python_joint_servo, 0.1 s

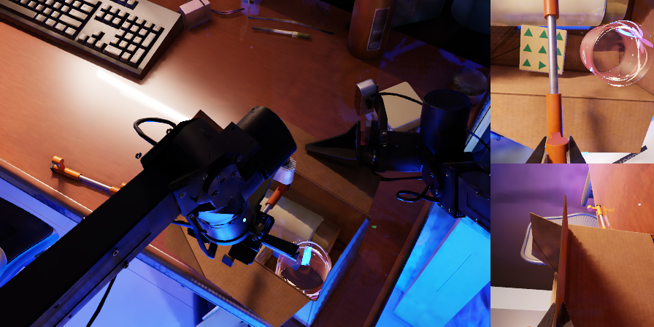R joints 8 125 81 23 -76 59, 468 -71 131, 9 99 -8, 15 -9 -99, 3. L joints -43 110 117 -85 -2 -14, 295 34 189, 13 -11 -99, -47 -88 3, 13. Camera -5 6 874, 52 3 -86, 2 -100 -2
right.servo_j([0.136, 2.190, 1.416, 0.410, -1.324, 1.029])
right.gripper.move(0.003)
left.servo_j([-0.753, 1.927, 2.035, -1.477, -0.030, -0.251])
left.gripper.move(0.013)

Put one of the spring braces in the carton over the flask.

right.gripper.move(0.000)
left.servo_j([-0.754, 1.946, 2.022, -1.470, 0.001, -0.203])
left.gripper.move(0.000)
